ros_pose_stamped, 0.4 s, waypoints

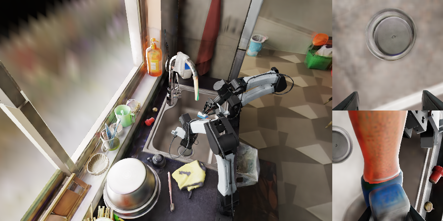R 175 -174 102, 55 50 -67, 62 29 73, 28. L 238 -25 -25, 6 -23 -97, -24 -95 21, 55. Camera 184 642 982, 19 -65 -74, -96 -28 0
right_pose: {position: {x: 0.1748, y: -0.1737, z: 0.1017}, orientation: {x: 0.454, y: 0.793, z: 0.386, w: 0.125}}
right_gripper: {position: 0.0283}
left_pose: {position: {x: 0.2381, y: -0.0247, z: -0.0248}, orientation: {x: 0.986, y: -0.116, z: 0.044, w: 0.112}}
left_gripper: {position: 0.0552}

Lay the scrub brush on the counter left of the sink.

right_pose: {position: {x: 0.1542, y: -0.0984, z: 0.1264}, orientation: {x: 0.400, y: 0.760, z: 0.500, w: 0.110}}
right_gripper: {position: 0.0000}
left_pose: {position: {x: 0.1687, y: 0.0333, z: 0.1278}, orientation: {x: 0.974, y: -0.059, z: -0.031, w: 0.216}}
left_gripper: {position: 0.0548}
